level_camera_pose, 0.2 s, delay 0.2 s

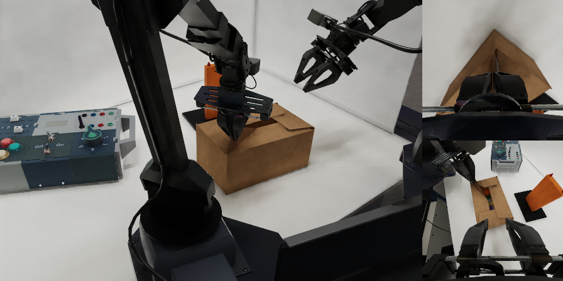R 224 379 812, -69 71 -16, -22 0 98, 39. L 52 434 669, 9 97 22, -92 0 40, 0. Camera 586, 0 56 83, 100 0 0
R556595453431571484478500598039 L513608417509597522408500540000

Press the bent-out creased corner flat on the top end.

R556595453431571484478500598040 L508613423510597523408500540000
